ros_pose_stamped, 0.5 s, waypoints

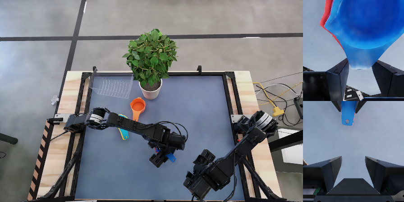R -214 -155 107, 22 25 -94, 81 -59 3, 46. L -156 -56 69, -27 -29 -92, 75 -66 -2, 34. Camera -292 27 1025, 42 1 -91, 1 -100 -1
right_pose: {position: {x: -0.2144, y: -0.1548, z: 0.1067}, orientation: {x: -0.877, y: -0.451, z: -0.155, w: 0.062}}
right_gripper: {position: 0.0463}
left_pose: {position: {x: -0.1557, y: -0.0565, z: 0.0687}, orientation: {x: 0.892, y: 0.404, z: -0.188, w: 0.075}}
left_gripper: {position: 0.0340}

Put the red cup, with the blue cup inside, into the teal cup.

right_pose: {position: {x: -0.2144, y: -0.1549, z: 0.1066}, orientation: {x: -0.877, y: -0.451, z: -0.155, w: 0.062}}
right_gripper: {position: 0.0464}
left_pose: {position: {x: -0.0430, y: 0.1011, z: 0.1021}, orientation: {x: 0.946, y: 0.226, z: -0.230, w: 0.035}}
left_gripper: {position: 0.0000}
